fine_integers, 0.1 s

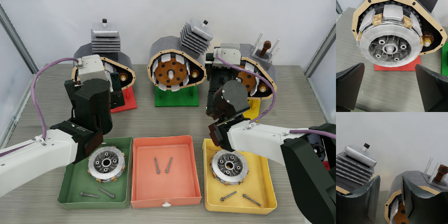R 540 -149 276, 93 -14 34, -18 -98 10, 32. L 466 209 190, 93 28 -22, 28 -96 -1, 84. Camera 4 0 709, 60 1 -80, 2 -100 0
54012,-14883,27600,16996,-341,23965,3219,46623,20893,18986,-22969,-3280,-18328,8434

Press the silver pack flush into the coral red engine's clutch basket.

54011,-14894,27585,16989,-338,23962,3228,47823,20935,18608,-22964,-3121,-18604,8508
